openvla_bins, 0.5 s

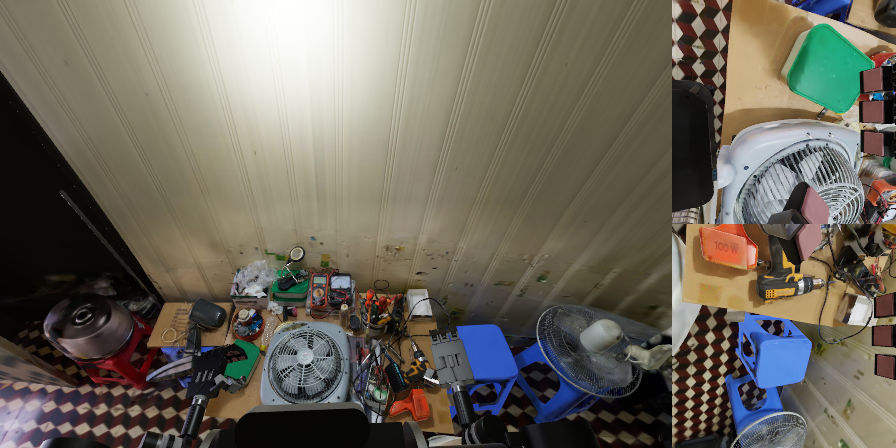R 377 507 1207, -58 9 81, 72 -42 55, 95, tips -32 87 165, 15 189 210, 11 215 187, 12 234 156. L -360 566 1247, 87 -28 40, 43 5 -90, 84, tips -26 -97 159, -2 -183 189, -7 -206 164, -9 -223 134. Camera 1521, -1 -69 -73

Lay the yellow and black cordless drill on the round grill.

123 132 140 119 115 112 208 128 128 128 128 128 128 128 128 128 128 128 128 107 123 116 128 136 120 174 128 128 128 128 128 128 128 128 128 128 128 128
